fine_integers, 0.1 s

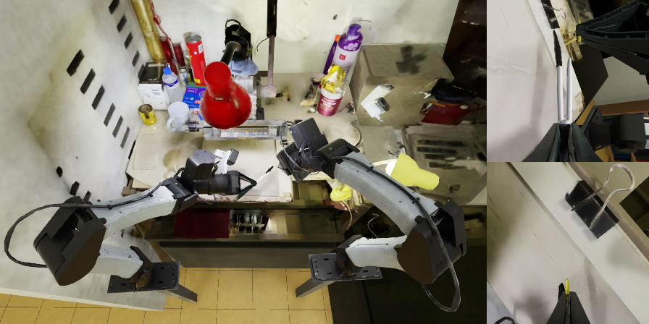R 279 -131 165, 41 37 -83, -66 -51 -55, 1. L 223 -33 161, 18 -90 -40, -36 -44 82, 9. Camera -137 -5 855, 53 -1 -85, -5 -100 -2
27867,-13112,16548,-23239,11330,-2942,120,22267,-3265,16116,19922,-2572,4145,862

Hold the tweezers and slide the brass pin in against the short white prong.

28018,-12318,15624,-23265,11276,-2736,0,22251,-3263,16104,19915,-2582,4121,0
